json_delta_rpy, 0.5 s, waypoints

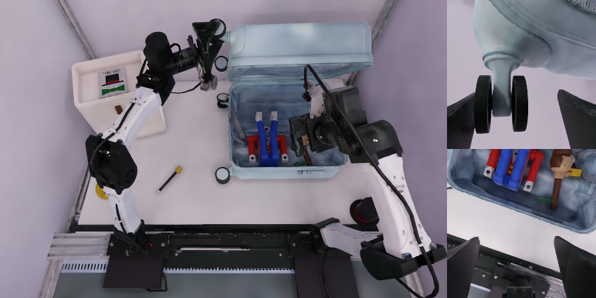R 214 -229 334, 64 24 -73, 35 -94 0, 84. L 497 20 461, 36 -93 9, 24 0 -97, 85. Camera -198 -24 971, 52 4 -85, 1 -100 -4

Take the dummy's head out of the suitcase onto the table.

{"right": {"position": {"x": 86.9, "y": -32.4, "z": -118.0}, "rotation": {"roll": -6.4, "pitch": 7.0, "yaw": -4.6}, "grip": 0.55}, "left": {"position": {"x": -35.2, "y": 82.9, "z": -20.4}, "rotation": {"roll": 1.0, "pitch": 3.6, "yaw": 5.9}}}
